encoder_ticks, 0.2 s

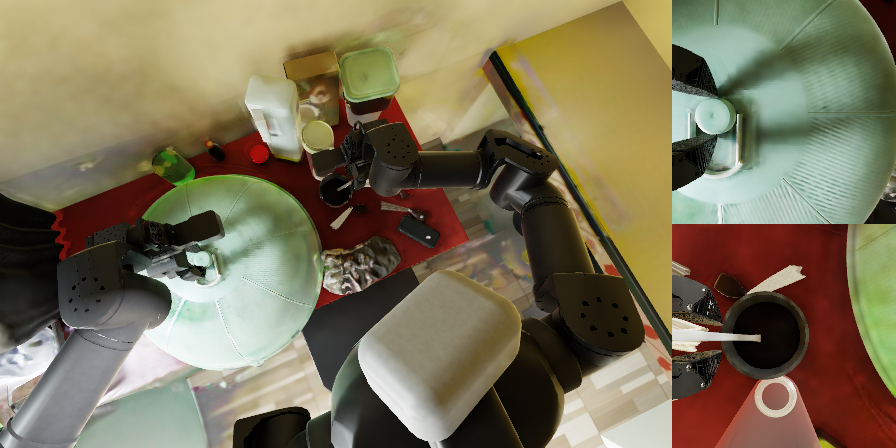R joints -66 -30 76 -103 13 71 81, 465 -93 81, 1 12 -99, 100 -4 1, 26. L joints 47 106 53 -126 16 47 -82, 384 328 234, -3 -4 -100, -100 5 3, 37. Camera 207 68 958, 18 -8 -98, -40 -92 0
1297,1707,2909,878,2201,2852,2972,26,2583,3254,2652,610,2229,2579,1112,37

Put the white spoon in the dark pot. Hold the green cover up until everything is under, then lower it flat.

1293,1704,2910,868,2201,2858,2978,26,2572,3255,2659,610,2224,2583,1113,0
